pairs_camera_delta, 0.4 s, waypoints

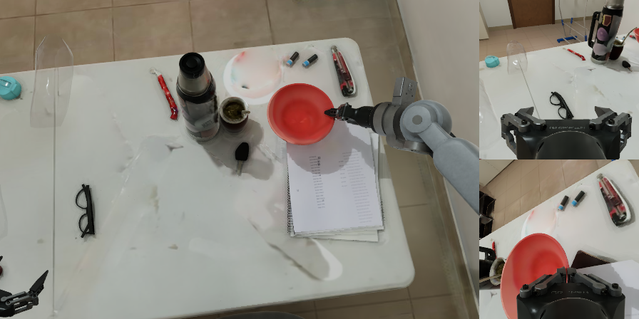R 221 -119 1171, -50 -16 85, 83 19 52, 3. L -440 212 955, 24 -54 80, 96 26 -11, 102. Camera 1182, 0 -33 -94

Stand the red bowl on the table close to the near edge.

R: position x=-60 y=+135 z=-41 rotation rx=-0.1 ry=-2.0 rz=-5.7 grip=-3
